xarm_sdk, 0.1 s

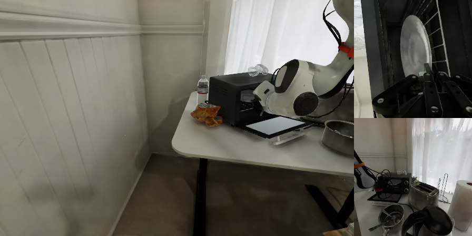R 609 172 115, 93 -16 -33, -33 5 -94, 5. Camera -93 667 416, 88 -15 -45, -17 -98 -1
arm.set_servo_cartesian([608.9, 171.6, 114.9, -109.6, -0.5, -99.8])
arm.set_gripper_position(46)

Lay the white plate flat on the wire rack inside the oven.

arm.set_servo_cartesian([616.7, 178.3, 101.9, -110.1, -0.1, -98.4])
arm.set_gripper_position(5)
